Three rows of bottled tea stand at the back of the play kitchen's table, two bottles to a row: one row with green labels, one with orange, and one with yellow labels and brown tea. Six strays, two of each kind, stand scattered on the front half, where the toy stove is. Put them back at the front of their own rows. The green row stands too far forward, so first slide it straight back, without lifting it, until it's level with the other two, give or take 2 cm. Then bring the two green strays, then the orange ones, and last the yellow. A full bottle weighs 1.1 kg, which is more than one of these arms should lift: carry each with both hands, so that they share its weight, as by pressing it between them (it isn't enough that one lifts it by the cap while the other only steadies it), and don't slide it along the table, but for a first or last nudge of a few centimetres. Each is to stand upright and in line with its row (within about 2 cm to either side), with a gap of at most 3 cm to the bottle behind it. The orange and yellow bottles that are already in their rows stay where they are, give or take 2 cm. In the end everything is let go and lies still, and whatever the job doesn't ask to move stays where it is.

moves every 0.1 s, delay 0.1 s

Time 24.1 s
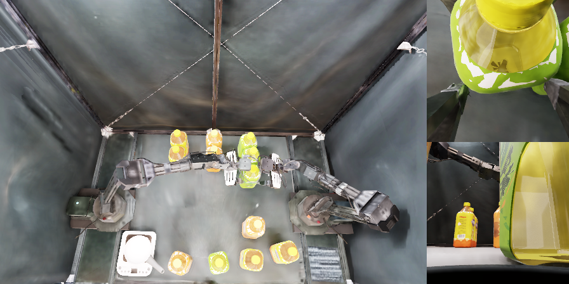C564 R554778341438578508509497600068 L540778342566575498506497600069

R496498494497500502490 L503494492497499498490
R496499493497500502490 L503495492497499498490
R496499494497500502490 L503494492497499498490
R496499493497500502490 L503494491497499498490
R496499494497500502490 L502495492497499498490
R496499493497500502490 L502495492497499498490
R496499494497500502490 L503494491497499498490
R496499494497500502490 L503494491497499498490
R496499494497500502490 L503494491497499498490
R496499494497500502490 L503494491497499498490
R496499494497500502490 L503494492497499498490
R496499493497500502490 L503494491497499498490
R497501496499500501490 L503499495498499499490
R497503498500500500490 L503503498500500500490
R496505497 L503507497
R496507494 L503508494
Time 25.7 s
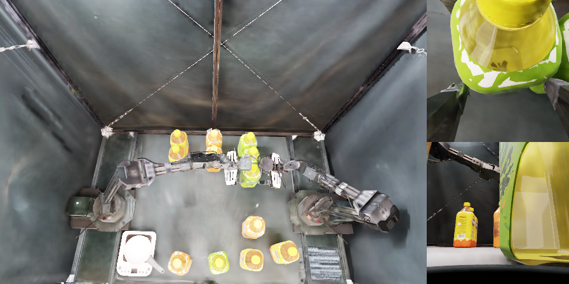C564 R555779342438578510509495599068 L540779343565576499507496600069

R496509492497499502490 L503509492
R495511491497499502490 L502510491
R494511491497499502490 L501510491
R494510491496499502490 L501509490
R494508490496499502490 L501507490497499499490
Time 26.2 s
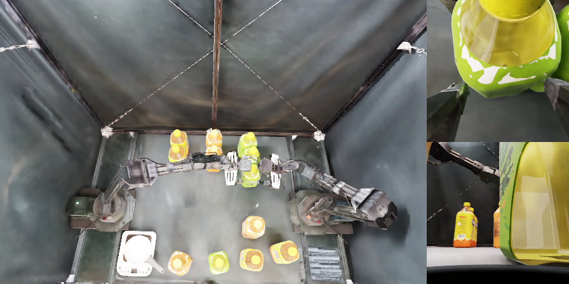C564 R555783343438578511510494599067 L540784344565576499507495600068

R494507490496499501490 L501507490497499499490
R494506490496499501490 L501507491497499499490
R494506490496499501490 L501506491
R496505489496499501514 L499503491498499500514
R497504489497499500500 L499500490
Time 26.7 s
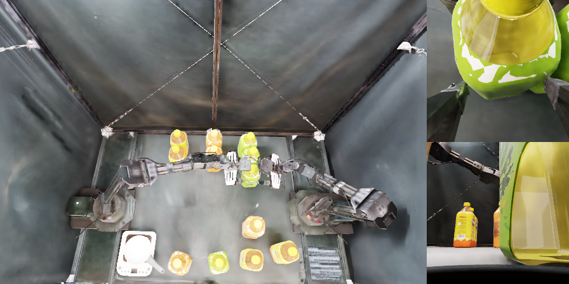C564 R555783343438577511510494599068 L540784344565576499507495600068

R497504490496499500500 L499501490
R497504488496498500500 L498499490
R499504488496498500500 L497500490
R499503489496498500500 L497500490
R502503489496498500500 L494499489
R506503487496498500500 L490500489
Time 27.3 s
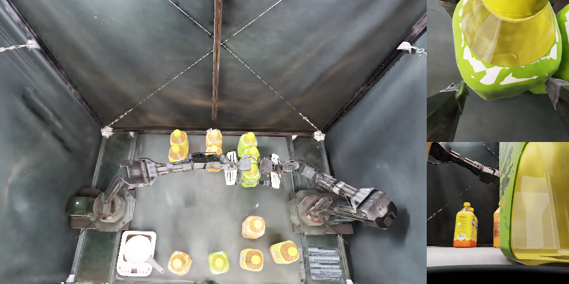C564 R555783344438577512510493599069 L540784344566575500506495600069

R507499488496499500500 L488495491
R509498490496499499500 L487489490
R509494490495499499500 L489480491
R507487491495500499500 L490475492
R507484486496500498500 L487479485495500503500
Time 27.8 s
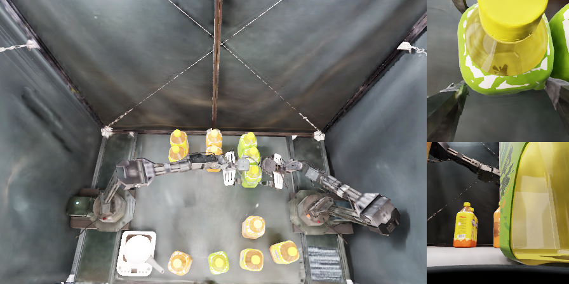C564 R557778342437577511510494599069 L538780343565576499506496600069

R508487479496499496500 L485481479492498504500
R508487471496498494500 L482482470491499506500
R508488464495496492500 L480483463490500508500
R507487462495496492500 L480484454492503509500
R506489460495496491500 L482483449494506509500
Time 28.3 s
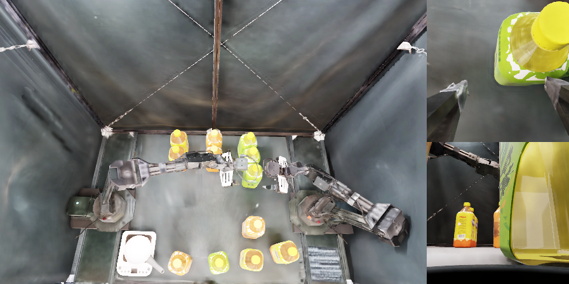C564 R560768332442581508509497600069 L532775335558581492503507600069

R505491462495495491500 L484483451495507508500
R503493462495494491500 L485482452497508507500
R502493461495495491500 L485482452498508506500
R501493460495495491500 L485480451498509506500
R500493460497494491500 L485481450499509506500
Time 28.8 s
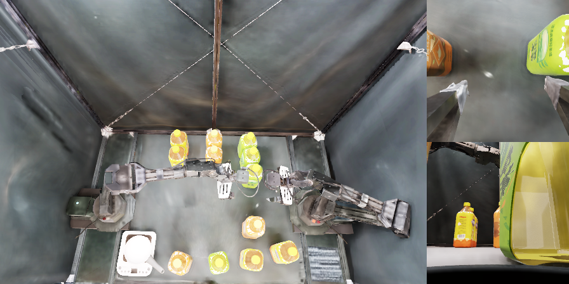C564 R560761315449586500503501600069 L527770318548586484512512599069

R500493460497495491500 L485481450500510505500
R500495462498495492500 L486481453500509504500
R500496463498495493500 L486482452500509504500
R499496463499496493500 L486482452500509504500
R499495465500497493500 L486483454500509504500
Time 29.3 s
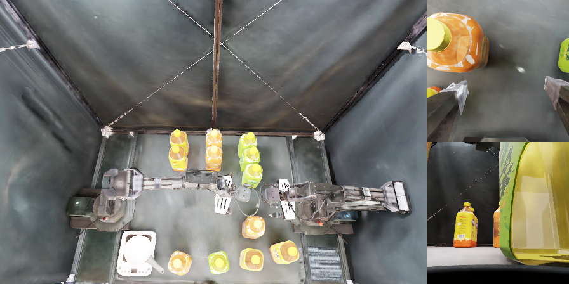C564 R558755299454589495497504600069 L523765301539590480523512597069

R499495464501497494500 L485483454500509503500
R499495463501498496500 L484484454500509503500
R499496464502498496500 L484484455500509503500
R499496464503498498500 L484482453501509503500
R498495464504500500500 L484484452501508502500
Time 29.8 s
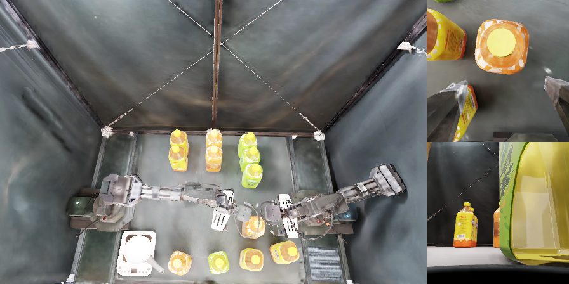C564 R557750282456589493495505600069 L519759285533591477534511593069

R499495463504500500500 L484487452501508502500
R499494463504500502500 L483490452501509502500
R498494464504501505500 L483491454502509502500
R498494465504502506500 L483493454503508502500
R498494467504502507500 L484497456503508502500
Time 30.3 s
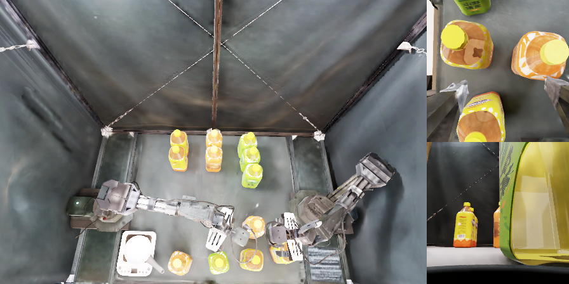C564 R556744265449586495497503600069 L515753267531592476544508589069

R498495472504502507500 L486500461504508502500
R498496477504502507500 L487502467504507502500
R498499482504502506500 L488502474503505502500
R498500487504502504500 L489503477502504502500
R499501490503502504500 L490503481502503502500
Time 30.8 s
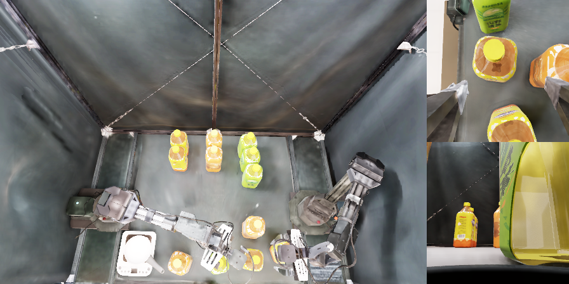C564 R555741254439580498499502600069 L513752255530593478552503585069

R499502493503502503500 L490504483502503502500
R499502493503502503500 L490504485502503502500
R499503494503502503500 L490503485501503501500
R500503494503502502500 L491504485501503501500
R500503494503501502500 L490505486502503502500
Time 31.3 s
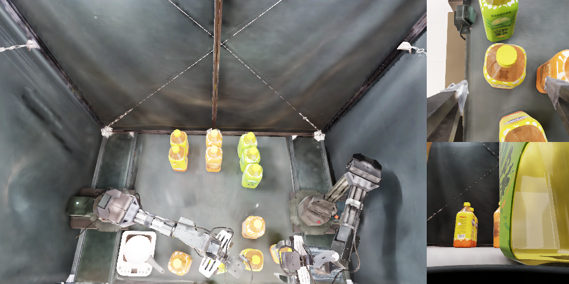C564 R555739250435576498501503600069 L512752252531593479554501584069

R499503497503501502500 L490505486502503502500
R499504500503501501500 L491504489501502502500
R499505502503501500500 L492504492
R500505502503502500500 L493504494
R500506502503502500500 L493504494
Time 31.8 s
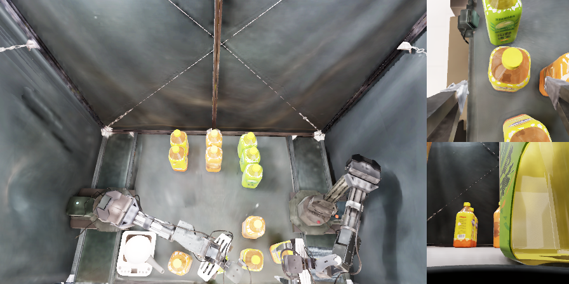C564 R554738248434575499501503600069 L512752250531593480556499583069

R500506502503501500500 L492504494
R500505502 L493504495
R500504503 L495504496
R501504502 L496503499
R500503502 L497502500
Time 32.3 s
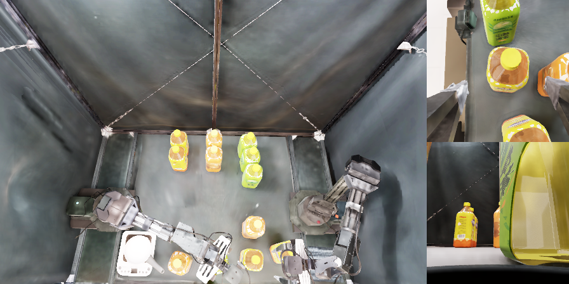C564 R554739248433574500502501600069 L510752248530593480556500583069

R500503501 L498501500
R500502501
hold
hold
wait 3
L500508500500500500486
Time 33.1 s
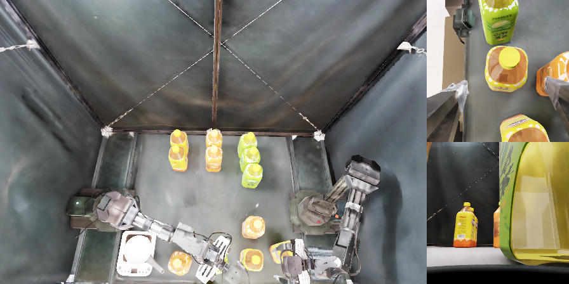C564 R554740248434575501502500600069 L510753248529594480556500583069

L501515502500500500486
L501515502500500500493
L501511501
L501508502
L501507503
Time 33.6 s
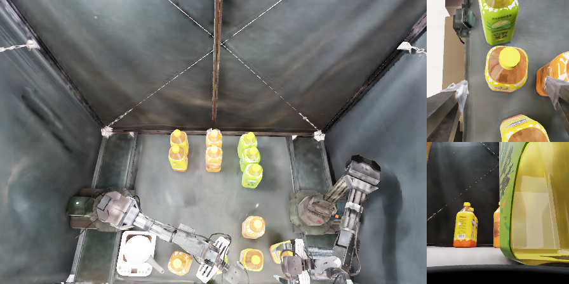C564 R554740248434575501502500600069 L510760248527594481556501583056

L502504503
L501502502
L501501502
L501503502
L502502502
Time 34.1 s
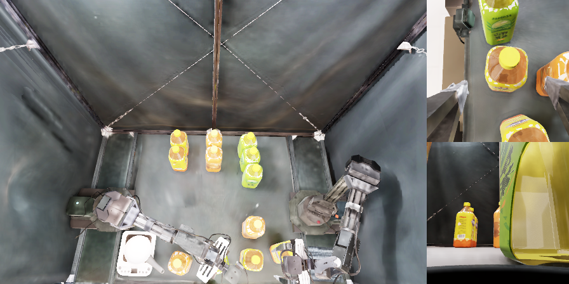C564 R554740248434575501502500600069 L510764248527594481556501583056

L502499502500500498462
L502497503500500498462
L501496502500500498476
L501497502500500499489
L502496503500500499489
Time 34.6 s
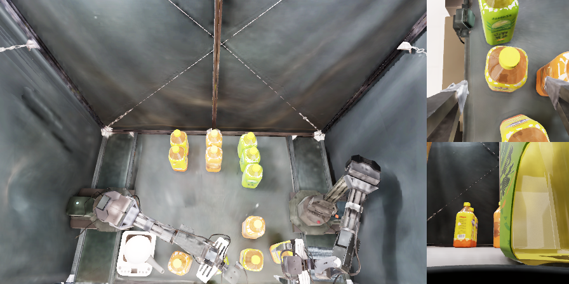C564 R554740248434575501502500600069 L509765248528594480556501583030

L501496502500500499489
L502496503
L501496502
L501497502
L501496502
L501497502
L501497502
L501497502500495499490
L501496502500489499490
L502497501500484499490
L501497500500484499490
L501496499499484498490
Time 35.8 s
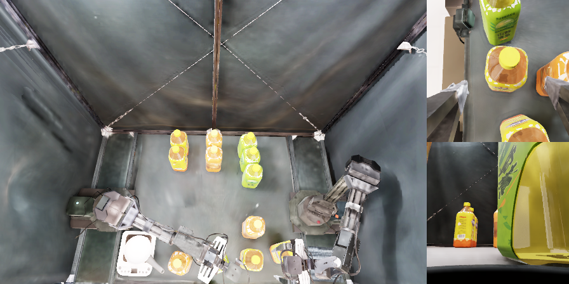C564 R554740248434575501502500600069 L510765249530594485541501591030

L501498499500484499490
L502497499500489499490
L502497498500496499490
L502498497
L503497498
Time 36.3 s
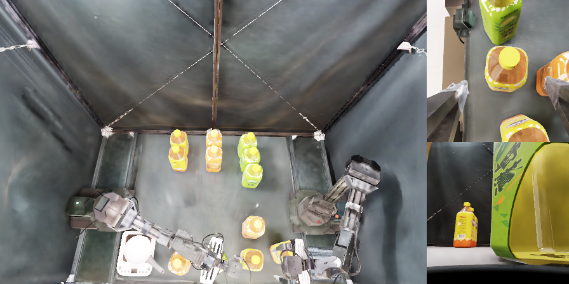C564 R554740248434575501502500600069 L509765249532594490529501596030

L503498498
L503498498
L503498498
L502498497
L502499498
L502499498
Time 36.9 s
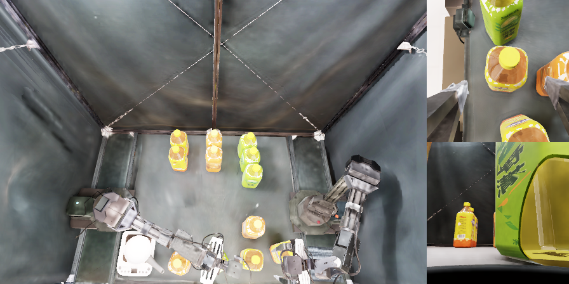C564 R554740248434575501502500600069 L510764249533594490528500596028

L501500498
hold
hold
hold
L501499499500500499540
L500500499500500500540
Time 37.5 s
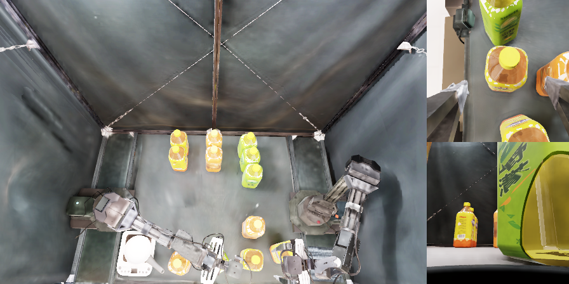C564 R554740248433575501502500600069 L511763249534593490528500596039

L498502500500500501529
L496502501500500502509
L494497502
L494491503
L492482503
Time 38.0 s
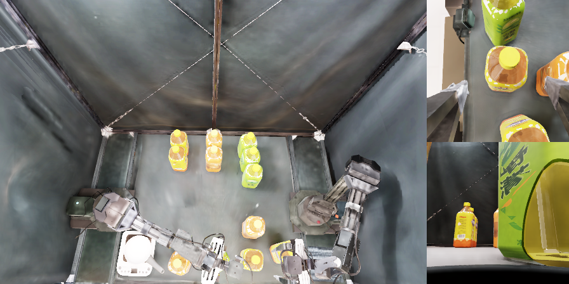C564 R554740248433575501502500600069 L511761249534593489528501596068

L491477503
R491504499501508497500 L491479506499506500500
R483508497501515495500 L491484508497513499500
R476508495500520494500 L492492512496516498500
R474507495499522495500 L493500516496516499500
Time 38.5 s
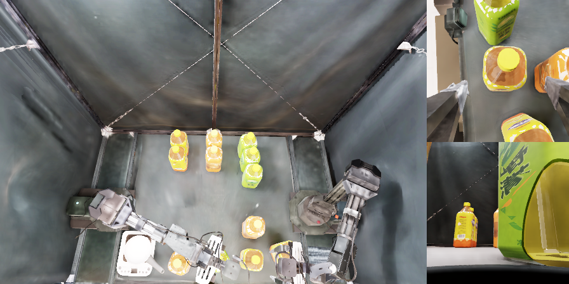C564 R550743248438578512515497599069 L508750249536591481541503591068

R473507494499522495500 L494507517497515500500
R473507494499522495500 L493510515496515500500
R472506494498522496500 L492513513496515500500
R472507494498522497500 L491515513495515499500
R471507494497522498500 L491516514495514499500
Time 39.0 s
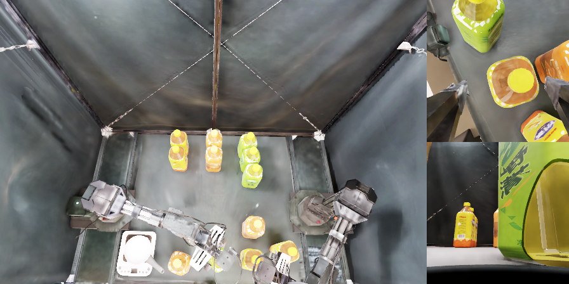C564 R539748245451582531547495588069 L506749254535587465563506578068

R471507494497523499500 L491516513495513498500
R470507494497523500500 L492519513495512497500
R470507494497522501500 L492520512495512496500
R480502497497515501500 L493517509496507499500
R482501497498512502500 L493517508497505499500
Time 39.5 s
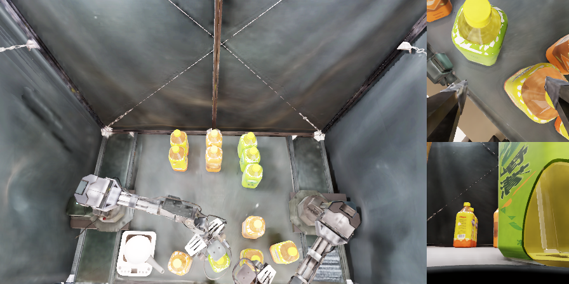C564 R527754243463583542570495571069 L505751258536581453576504565068

R482499496498512503500 L492518506497506499500
R482500497499512503500 L493518507497506499500
R484498498499510503500 L493518507497504500500
R487497499500508504500 L494517506498503500500
R489495499501506505500 L494516505498503501500
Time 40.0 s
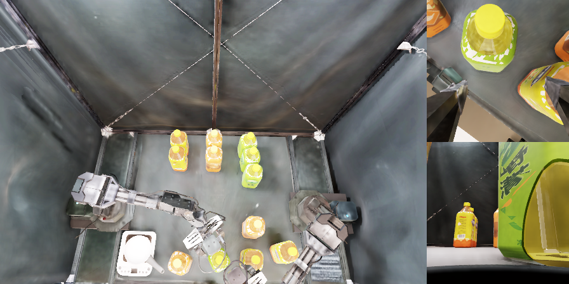C564 R520758241469582549581496558069 L504753261538576447582500557068

R490495499501506505500 L494516504498502501500
R491494498501505505500 L494516505499502502500
R491494498501505505500 L494516505499502502500
R492494498501505505500 L494516505499502501500
R494493499501504504500 L494516504
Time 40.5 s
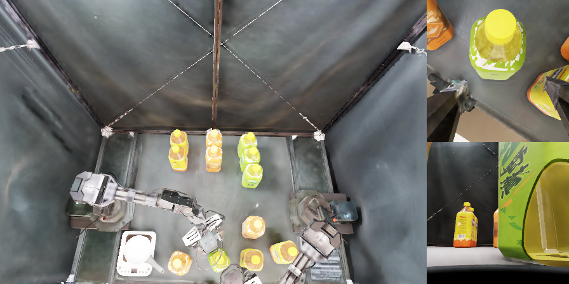C564 R517760240469578554585497552069 L503754262539573444584497554068

R497491499500502503500 L494514503499500503500
R498490499 L494514502499500504500
R499491500 L495513502500500504500
R500491500 L495513503500500504500
R500490500 L495514503500500504500
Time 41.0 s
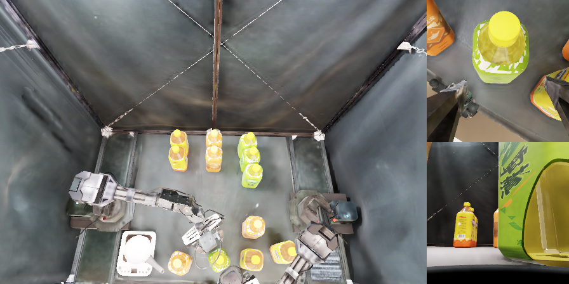C564 R516760240469577556586497551069 L503754262539573444584497554068

R500491500 L496513502500500504500
R500492500 L497508501
R500492500 L498506500
R500494500 L500505500
R500497500 L501504500
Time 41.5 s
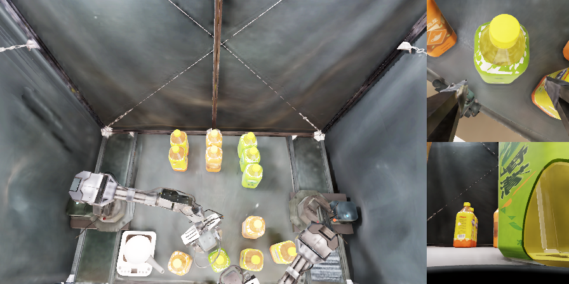C564 R516758240469577555586499550069 L502756262537574444584499554068

L500503500
hold
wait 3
R501515501 L500514498500501500500
R501530503500502500500 L500529496500502500500
R501528504 L500525496
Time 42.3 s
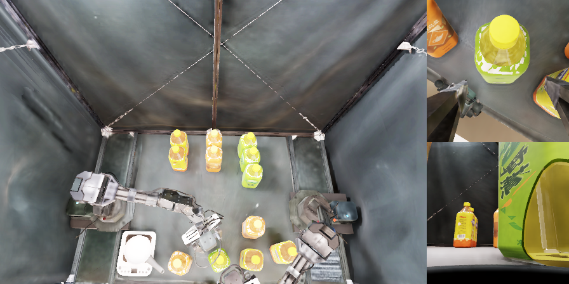C564 R516761240468577555587501549069 L502761262536574443585500553068

R500533505 L501526494
R499540506 L502530493
R499538507 L501527493
R498543508502500497500 L501529492
R498548508502500497500 L501532491
